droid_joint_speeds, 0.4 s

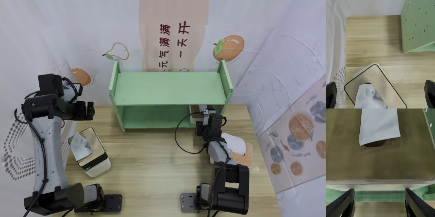R joints -9 75 31 4 -6 -5, 351 -266 103, 77 -1 -64, -1 -100 1, 58. L joints 12 77 99 -82 7 11, 281 271 327, 51 -1 -86, -1 -100 0, 98. Camera -135 -37 951, 57 -2 -82, -2 -100 1

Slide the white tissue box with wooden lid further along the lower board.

[0.00, 0.00, -0.01, 0.02, 0.00, 0.00, 0.40, 0.00, 0.00, 0.00, 0.00, 0.00, 0.00, 0.00]
